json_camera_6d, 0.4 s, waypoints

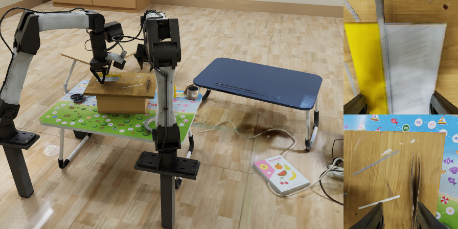R -104 -193 1370, -22 56 79, 97 18 15, 34. L -281 -156 1393, 3 82 57, -10 57 -82, 60. Camera 1037, 0 -85 -53
{"right": {"position": [-0.104, -0.193, 1.370], "rotation": [0.063, -0.805, 0.589, 0.972, 0.182, 0.146], "gripper": 0.034}, "left": {"position": [-0.281, -0.156, 1.393], "rotation": [0.995, 0.028, -0.097, -0.096, 0.566, -0.819], "gripper": 0.060}}

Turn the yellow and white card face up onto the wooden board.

{"right": {"position": [-0.097, -0.181, 1.372], "rotation": [-0.007, -0.722, 0.691, 0.998, 0.042, 0.054], "gripper": 0.034}, "left": {"position": [-0.293, -0.143, 1.400], "rotation": [0.996, 0.073, -0.056, -0.087, 0.555, -0.827], "gripper": 0.049}}
